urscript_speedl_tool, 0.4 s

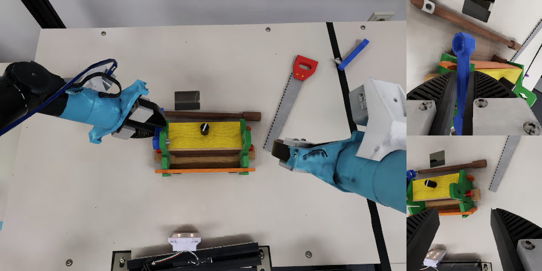R 150 410 126, -29 84 46, 94 33 -2, 60. L -93 539 217, 65 75 8, 69 -63 36, 14. Camera 619, 0 94 34, 100 0 0

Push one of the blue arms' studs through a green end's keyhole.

speedl(in_tool([0.030, 0.011, 0.010, -0.07, 0.02, 0.05]), a=5) # right
rq_move(93) # right
speedl(in_tool([0.001, 0.001, 0.002, 0.00, 0.00, -0.03]), a=5) # left
rq_move(174) # left
